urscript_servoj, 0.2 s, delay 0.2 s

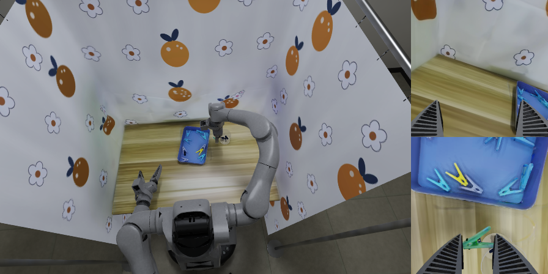R joints 45 -26 -130 -91 54 -48 50, 541 -152 107, 3 -4 -100, 100 -5 3, 48. L joints 142 -16 -10 -167 -17 32 -12, 345 253 153, 92 -3 -40, 11 -95 31, 119. Camera -146 -44 1385, 48 -3 -88, -8 -100 -1
servoj([0.7813, -0.4474, -2.2719, -1.5799, 0.9435, -0.8350, 0.8651]) # right
rq_move(153) # right
servoj([2.4765, -0.2835, -0.1742, -2.9069, -0.2946, 0.5556, -0.2125]) # left
rq_move(2) # left

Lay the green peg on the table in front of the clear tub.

servoj([0.8384, -0.6032, -2.3300, -1.8153, 0.8381, -0.8342, 0.8432]) # right
rq_move(167) # right
